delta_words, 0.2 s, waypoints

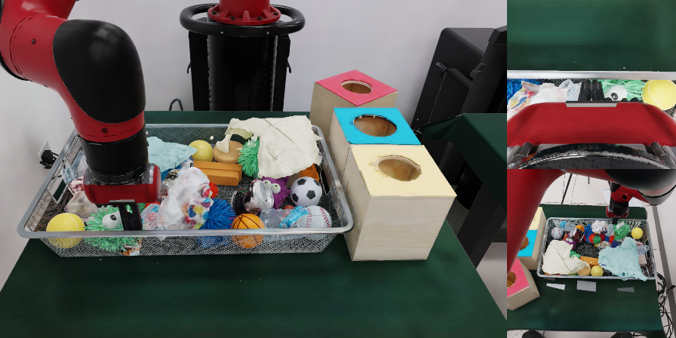R -171 446 432, 0 100 0, -100 0 -6, 0. Camera 521, 2 61 79, 100 -4 0

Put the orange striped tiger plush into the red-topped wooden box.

R down 3 tipaway 0
